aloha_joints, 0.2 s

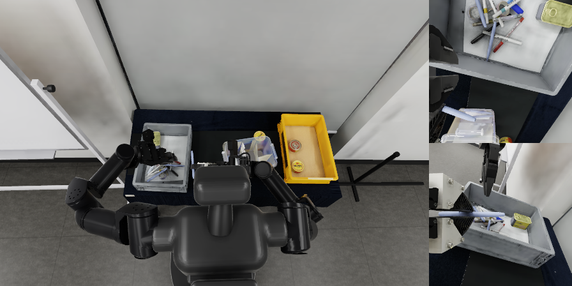R joints -14 -28 32 -105 -92 51 -21, 403 107 206, 27 77 -58, 28 -64 -72, 9. L joints -38 60 -53 -93 131 44 40, 430 213 218, 21 -41 -89, 19 -87 45, 18. Camera -124 36 1492, 46 -3 -89, -2 -100 2
[-0.655, 1.044, -0.925, -1.632, 2.293, 0.769, 0.691, 0.22, -0.236, -0.496, 0.561, -1.841, -1.609, 0.887, -0.375, 0.10]

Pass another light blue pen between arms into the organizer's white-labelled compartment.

[-0.606, 0.992, -0.925, -1.637, 2.390, 0.555, 0.856, 0.23, -0.311, -0.584, 0.501, -1.819, -1.722, 0.981, -0.473, 0.00]
